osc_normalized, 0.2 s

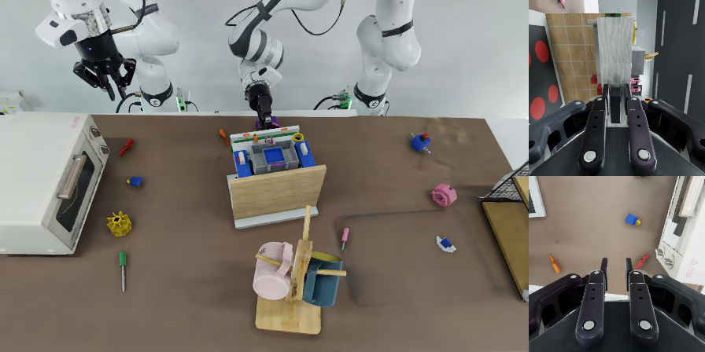R 404 -367 345, 0 0 -100, 12 -99 0, 22. L 355 5 173, 98 20 0, 0 -1 100, 20. Camera 1031 -35 884, -58 3 -81, 1 100 2

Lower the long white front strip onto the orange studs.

[0.000, 0.000, 0.000, 0.000, 0.000, 0.000, 0.50, 0.025, 0.005, 0.000, 0.000, 0.000, 0.000, 0.55]
